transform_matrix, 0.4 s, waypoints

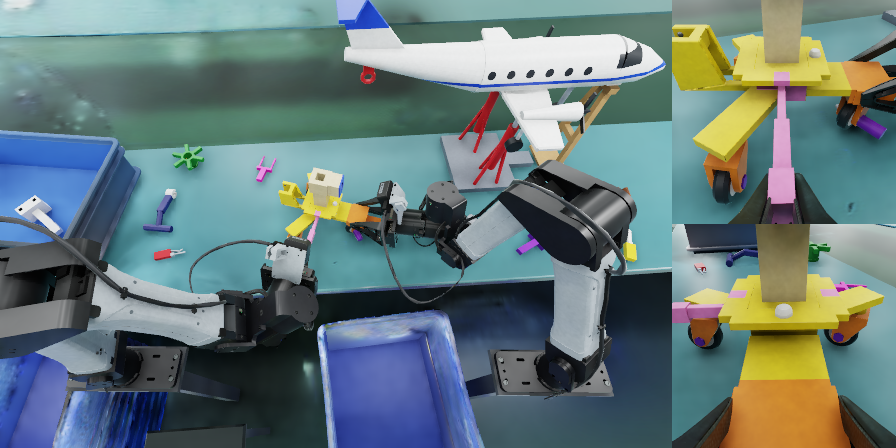R 308 -46 57, 25 95 -19, 97 -25 0, 50. L 207 69 81, 91 -25 -33, -26 -97 2, 10. Camera -85 -3 714, 49 1 -87, 1 -100 -1
right matrix: 0.046 0.967 0.250 0.308 0.180 -0.254 0.950 -0.046 0.983 0.001 -0.186 0.057; gripper: 0.050
left matrix: 0.324 -0.259 0.910 0.207 -0.071 -0.966 -0.249 0.069 0.943 0.016 -0.331 0.081; gripper: 0.010

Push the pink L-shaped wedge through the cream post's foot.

right matrix: 0.047 0.967 0.249 0.308 0.179 -0.253 0.951 -0.045 0.983 0.000 -0.185 0.057; gripper: 0.038
left matrix: 0.324 -0.262 0.909 0.221 -0.076 -0.965 -0.250 0.065 0.943 0.012 -0.332 0.081; gripper: 0.008
